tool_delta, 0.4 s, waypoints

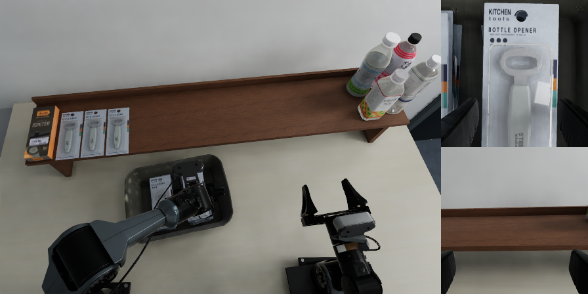R 275 660 226, -17 0 99, 98 3 17, 100. L -60 825 260, -7 93 35, 98 1 19, 66. Camera 902, 2 89 45, 100 -2 0

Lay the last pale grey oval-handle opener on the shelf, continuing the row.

R500500500500500500500 L501501503499500500501
